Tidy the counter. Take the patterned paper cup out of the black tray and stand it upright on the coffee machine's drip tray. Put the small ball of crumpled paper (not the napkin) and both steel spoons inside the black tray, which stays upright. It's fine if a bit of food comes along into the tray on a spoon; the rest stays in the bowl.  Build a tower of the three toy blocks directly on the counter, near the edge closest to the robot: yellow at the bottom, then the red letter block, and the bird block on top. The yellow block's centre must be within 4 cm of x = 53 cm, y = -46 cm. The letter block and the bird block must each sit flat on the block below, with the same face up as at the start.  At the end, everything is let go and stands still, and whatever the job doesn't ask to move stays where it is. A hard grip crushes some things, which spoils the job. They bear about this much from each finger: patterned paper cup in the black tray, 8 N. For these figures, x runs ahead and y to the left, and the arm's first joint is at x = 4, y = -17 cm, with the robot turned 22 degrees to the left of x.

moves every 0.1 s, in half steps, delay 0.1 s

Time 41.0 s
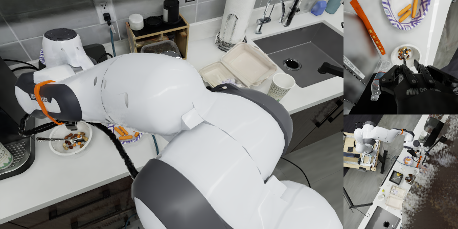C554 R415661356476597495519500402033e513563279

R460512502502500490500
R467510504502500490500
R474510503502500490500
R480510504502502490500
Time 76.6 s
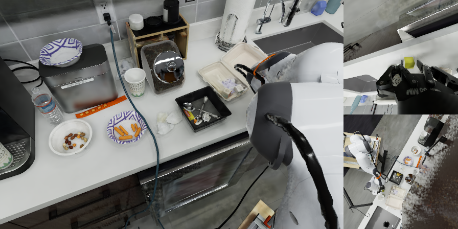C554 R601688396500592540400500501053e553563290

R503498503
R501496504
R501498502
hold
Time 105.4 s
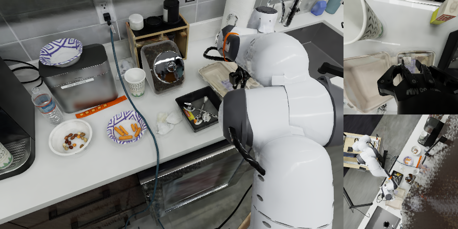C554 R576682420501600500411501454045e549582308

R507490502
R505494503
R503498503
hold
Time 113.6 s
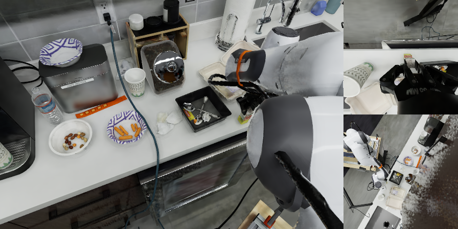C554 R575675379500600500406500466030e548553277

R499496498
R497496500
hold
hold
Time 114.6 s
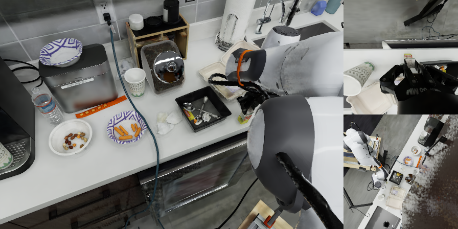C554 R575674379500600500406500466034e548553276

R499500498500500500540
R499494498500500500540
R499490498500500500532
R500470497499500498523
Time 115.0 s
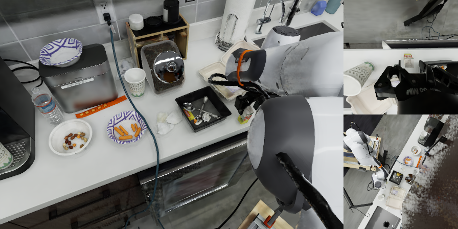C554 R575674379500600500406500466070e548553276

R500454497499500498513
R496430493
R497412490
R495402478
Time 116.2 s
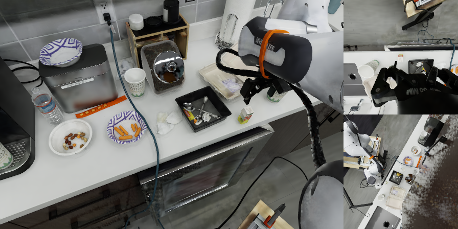C554 R572643367500600500406500466088e551546253

R500506503
R499506506
R499502508
R499502508
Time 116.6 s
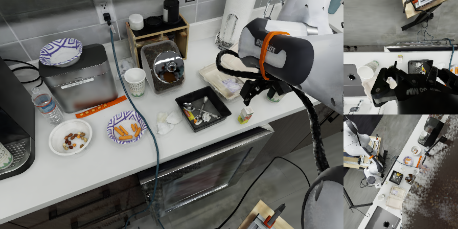C554 R571644366500600499406500466088e551545252

R501502507
R504502507
R504502507
R504502507
R504502507
R504502507
R504502507
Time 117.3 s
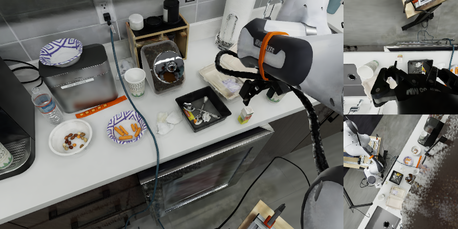C554 R571644366500600499406500466088e551545252

R502502506
R501500504
hold
hold
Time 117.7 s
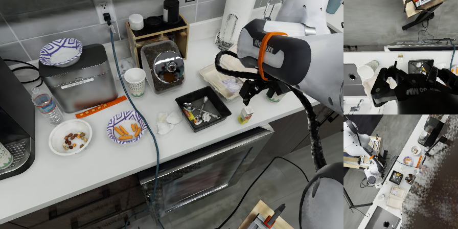C554 R571644367500600500406500466088e551546253

hold
hold
hold
hold
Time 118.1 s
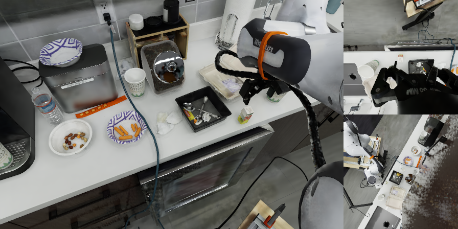C554 R571644367501600500406501466088e551546253

hold
hold
hold
hold
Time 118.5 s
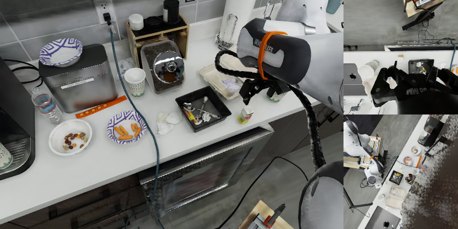C554 R571644367501600500406501466088e551546253

hold
hold
hold
hold
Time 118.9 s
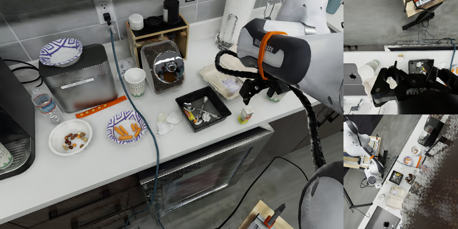C554 R571644367501600500406501466088e551546253

done
